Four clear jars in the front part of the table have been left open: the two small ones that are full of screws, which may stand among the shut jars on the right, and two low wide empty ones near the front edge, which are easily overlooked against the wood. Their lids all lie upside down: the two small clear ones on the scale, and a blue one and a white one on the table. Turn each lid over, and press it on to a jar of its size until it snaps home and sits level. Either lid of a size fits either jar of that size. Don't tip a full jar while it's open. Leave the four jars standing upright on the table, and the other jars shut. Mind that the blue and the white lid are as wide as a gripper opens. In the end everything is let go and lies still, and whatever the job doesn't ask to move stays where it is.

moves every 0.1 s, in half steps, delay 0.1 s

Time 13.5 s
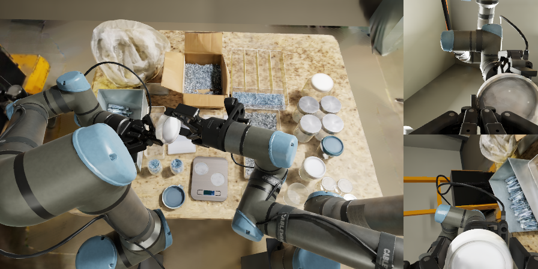C563 R481654337416533543529594485082 L478653320584467457545500589003

R498500499502500501460
L500500500500500500540
L500500500500500500540
L500500500500500500540
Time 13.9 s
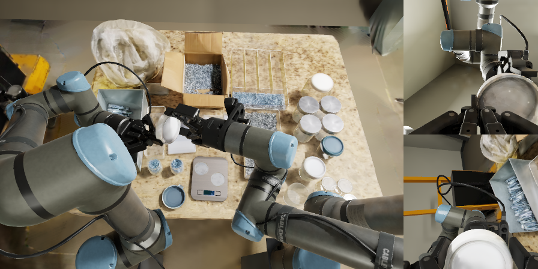C563 R481654337416533544529595485082 L478653320584467457545500589009

L500500500500500500540
L500500500500500500540
L500500500500500500529
L500500500500500500517
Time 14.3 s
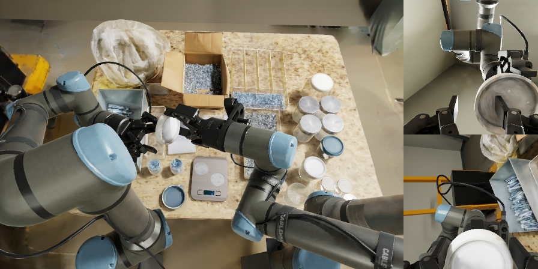C563 R481654337416533544529595485082 L478653320584467457545500589060

hold
hold
hold
L492500527
L477502587
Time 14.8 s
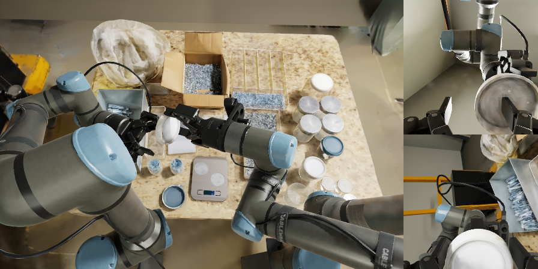C563 R481654337416533544529595485082 L478653321584467457545500589071

L465510640
L470514631
L484510571
L496502520
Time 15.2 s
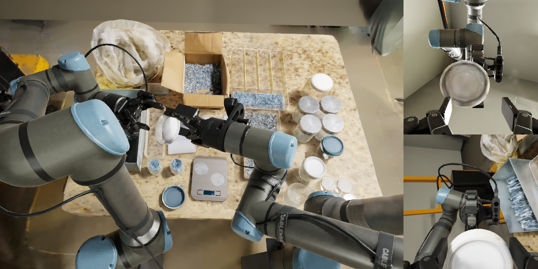C563 R481654337416532544529595485082 L473655341584467457545500589071

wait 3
R503502503
R511508505502500494490
R522518511506500487490
R535526517510500480490
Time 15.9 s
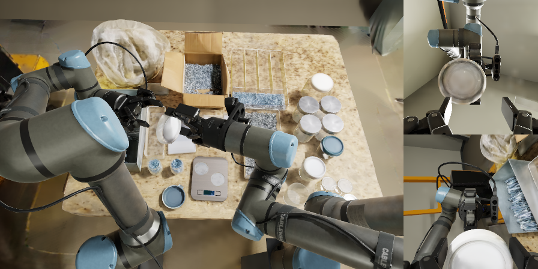C563 R482655338417534544531594486082 L472655342584467457545500589071

R547534523512500474490
R559542525514500469490
R569552526516498463490
R582558526517496457490
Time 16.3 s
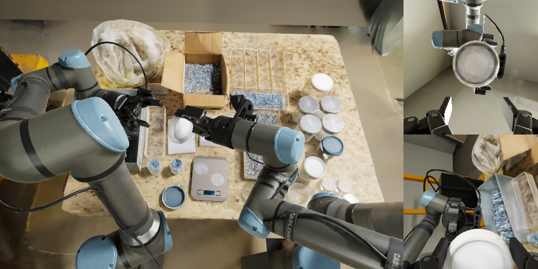C563 R490662342423544547547588494082 L472655342584467457545500589071

R595564523517494453490
R605568518515490450490
R615574513514488448490
R622578505512484447490
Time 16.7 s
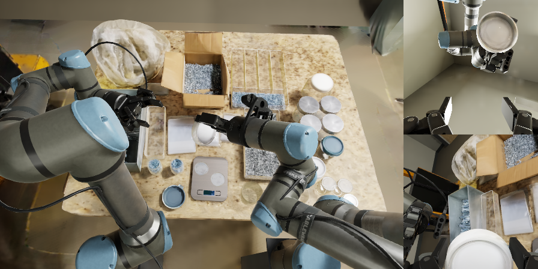C563 R508674346437560549571571505082 L472655342584467457545500589071

R630580494508482446490
R634580485505480445490
R638578474500476446490
R640578462498474447490
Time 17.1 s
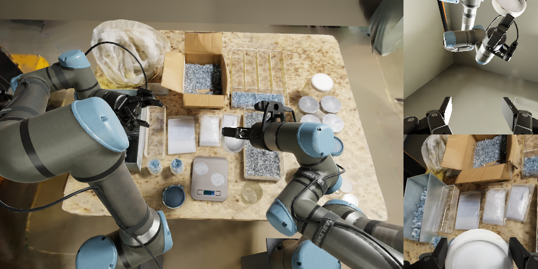C563 R531688344455577546589542518082 L472655342584467457545500589071

R641576452493470450490
R635574442490470453490
R632568434486468458490
R624564423485468462490
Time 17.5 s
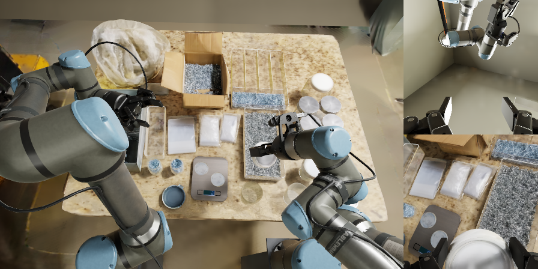C563 R557702336474590535593514534082 L472655342584467457545500589071

R617558419482468465490
R608554416480470469490
R597548417479472474490
R587540416479472479490
